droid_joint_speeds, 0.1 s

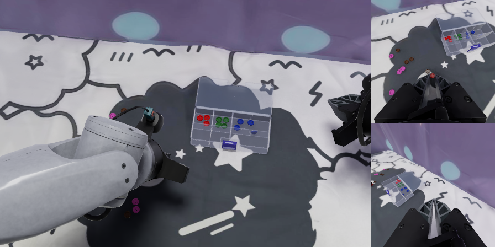R joints -21 -38 -20 -60 80 -3 23, 574 -265 73, 62 48 -62, 61 -79 0, 0. L joints 42 -64 -11 -82 -96 35 48, 481 19 12, 45 -15 -88, -31 -95 0, 9. Camera 89 -54 842, 49 3 -87, 6 -100 0

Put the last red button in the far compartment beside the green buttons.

[0.00, 0.00, 0.00, 0.00, 0.00, 0.00, 0.00, 1.00, -0.05, 0.05, -0.04, -0.12, -0.15, 0.11, 0.16, 0.97]
